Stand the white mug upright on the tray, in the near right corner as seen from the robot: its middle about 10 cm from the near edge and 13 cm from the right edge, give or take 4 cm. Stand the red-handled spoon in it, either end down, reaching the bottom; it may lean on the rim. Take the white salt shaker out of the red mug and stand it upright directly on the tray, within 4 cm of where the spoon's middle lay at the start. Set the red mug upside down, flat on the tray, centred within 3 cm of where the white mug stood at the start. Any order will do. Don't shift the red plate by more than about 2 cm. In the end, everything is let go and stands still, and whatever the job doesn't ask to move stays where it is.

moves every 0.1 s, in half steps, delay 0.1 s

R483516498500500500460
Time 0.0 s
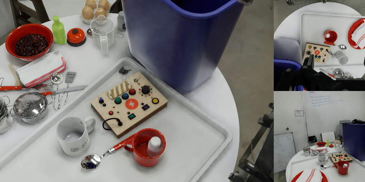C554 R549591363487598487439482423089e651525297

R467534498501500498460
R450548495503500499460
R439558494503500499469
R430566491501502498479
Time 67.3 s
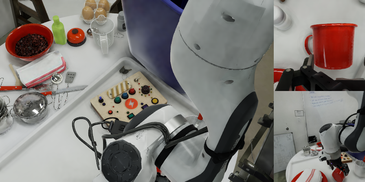C554 R507708330515594531596494473089e553547323

R497508519557498492500
R496514520557498492500
R494518519559496492500
R491520520559496492500
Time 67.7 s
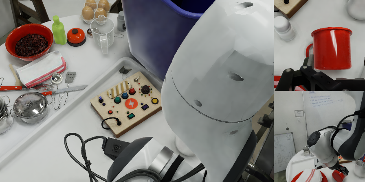C554 R507705331520581556596496473089e551551310

R489524519556496494500
R487526520553496495500
R487534523543496496500
R488540525536496497500
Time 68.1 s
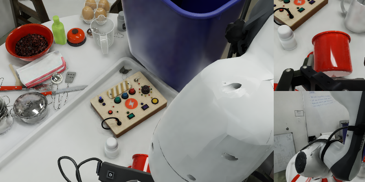C554 R507705331523562575596497473089e547560299

R491544525528498499500
R494546527522498501500
R495542525515498502500
R498540524510498503500
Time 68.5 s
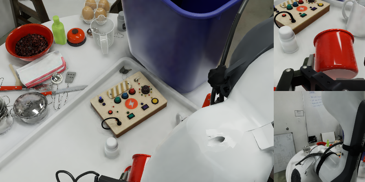C554 R506709333524551583596498474089e545569294

R498530520507498504500
R498526520505498503500
R499526518505498503500
R499524518505498503500
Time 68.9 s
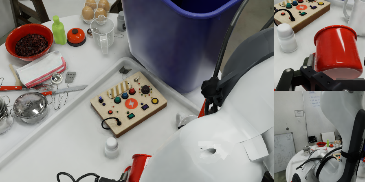C554 R506712334524550583596498474089e543572293

R501528519505498503500
R503530520504498505500
R504528518504498505500
R502524517504498505500
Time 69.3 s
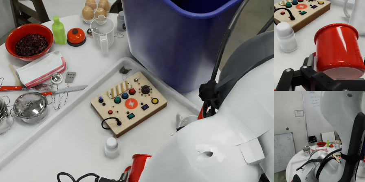C554 R506713334524549584596498473089e543574293

R501522514
R499520513
R501518514
R501518514
R501518514
R501518514
R501518514
R501518514
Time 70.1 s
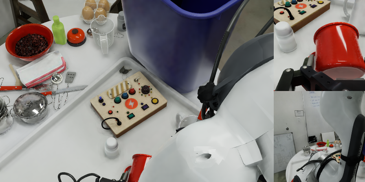C554 R506714335524549584596499473089e543575293

R502516513
R501514510
R500508504
R497504501
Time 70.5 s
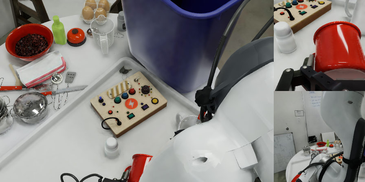C554 R507716336522547585597500474089e542576293

R497502501
hold
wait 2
R498502499497500501460
R498502499497500501460
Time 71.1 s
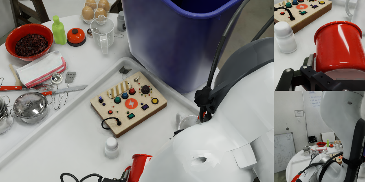C554 R507716337522547585597500474087e542576293

R499502497497500501460
R500502496497500501460
R500502496497500501460
R500502496497500501460
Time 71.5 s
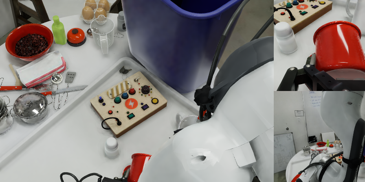C554 R506716337522547585597501474082e542576294

R502502496
R502502496
R502502496
R502502496
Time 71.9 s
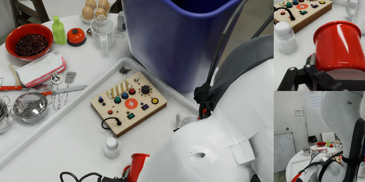C554 R506716337522548585597501474082e542576294

R499490497496502503490
R496476498493504505490
R490444501487508511490
R489412508483512518490
R487378516479518522490
R489354519476522528490
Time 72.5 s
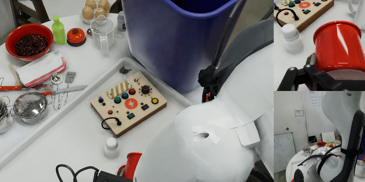C554 R502712336521555581596506471082e543570297

R490366522472526530490
R493388521468528533490
R494420519466530532490
R492446518466532532490
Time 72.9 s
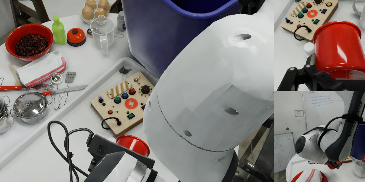C554 R495696340517569570590517460082e550553306

R488464518466532532490
R483474518466530532490
R478478520466530532490
R475480520466530532490
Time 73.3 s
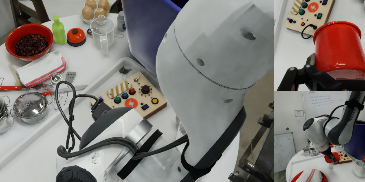C554 R489691343511583554580525445082e555545315

R472480521466530532490
R472482521466530532490
R470486522468530533490
R470488522468530533490
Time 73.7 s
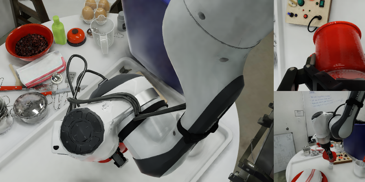C554 R482690347501593537566527430082e557543323

R467494523467530534490
R466498525466530534490
R464504528466528532490
R461512529466528532490
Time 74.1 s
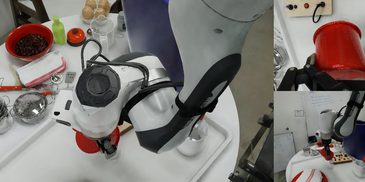C554 R475689351486597522550526417082e558543331

R458522531466526532490
R457530533468526533490
R453534536468524533490
R448538540468524533490
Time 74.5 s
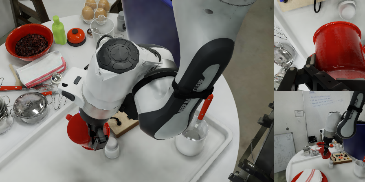C554 R468690355470595508533518407082e559547341

R442548543468524533490
R438556546470524534490
R447580539477518526490
R459594530485512519490
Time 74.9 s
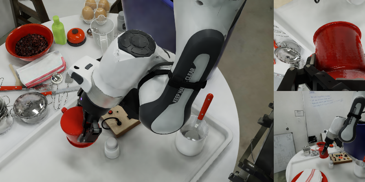C554 R462694360453588497518506402082e559556355

R467598518491508511490
R474580511496504507490
R477568508
R484558509
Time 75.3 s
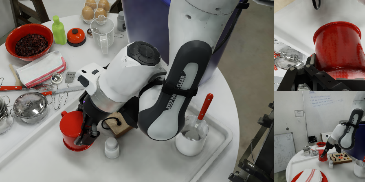C554 R459705362446584493512499401082e556569362

R489552512
R493548512505498498490
R494542511506498497490
R497540510506498497490
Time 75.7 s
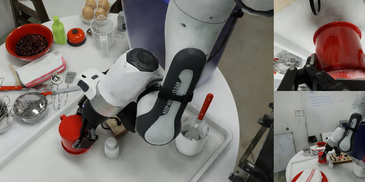C554 R457709362445583492512498401082e555575363

R498540508506496497490
R498536508506496497490
R498538508506496497490
R500540509506498497490
